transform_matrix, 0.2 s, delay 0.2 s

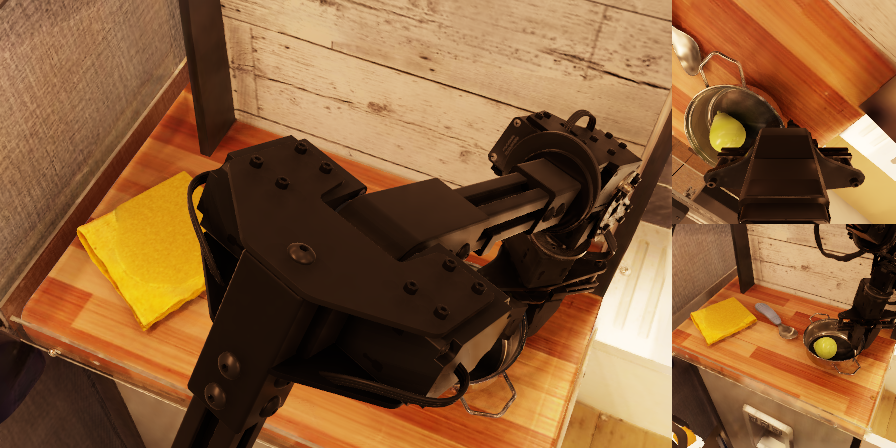R 333 -104 33, -12 11 -99, 63 -76 -16, 6. Camera -6 -124 605, 51 24 -82, 42 -91 0
matrix: 0.769 0.628 -0.119 0.333 0.639 -0.761 0.112 -0.104 -0.020 -0.162 -0.987 0.033; gripper: 0.006

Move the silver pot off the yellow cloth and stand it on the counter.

matrix: 0.781 0.614 -0.112 0.335 0.624 -0.772 0.118 -0.107 -0.014 -0.162 -0.987 0.024; gripper: 0.000
